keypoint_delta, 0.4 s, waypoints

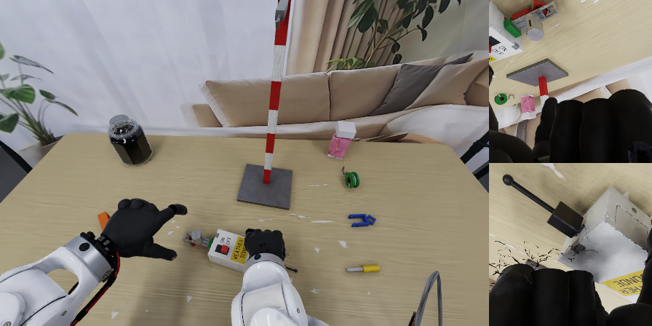R 39 582 208, -24 97 9, -32 1 -95, 70, tips -15 -97 213, 2 -188 206, -4 -128 129, 4 -129 100, 23 -132 101. L -173 463 223, 44 89 11, 15 -19 97, 70, tips -43 112 201, -25 202 197, -21 139 96, -6 135 87, 10 128 81. Camera 621, -1 74 68, 100 1 0

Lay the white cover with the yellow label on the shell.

R499500501486500460514500543t499499500i500500500 L500500500499501496501499504t500500500
